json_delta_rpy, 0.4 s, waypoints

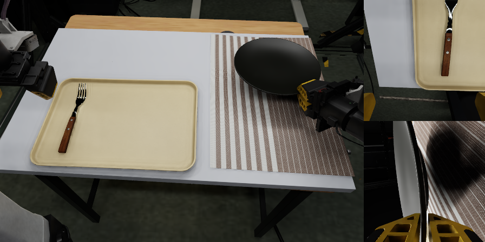R 383 -152 78, 83 42 -38, -33 -18 -93, 6. L 289 437 152, 5 3 -100, 3 -100 -3, 93. Camera -30 90 546, 56 5 -83, 6 -100 -2

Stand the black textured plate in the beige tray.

{"right": {"position": {"x": -33.0, "y": 89.2, "z": 27.3}, "rotation": {"roll": 1.1, "pitch": -0.4, "yaw": 6.2}, "grip": 0.00}, "left": {"position": {"x": 1.5, "y": -3.8, "z": 6.9}, "rotation": {"roll": -1.4, "pitch": -2.1, "yaw": -1.3}, "grip": 1.00}}
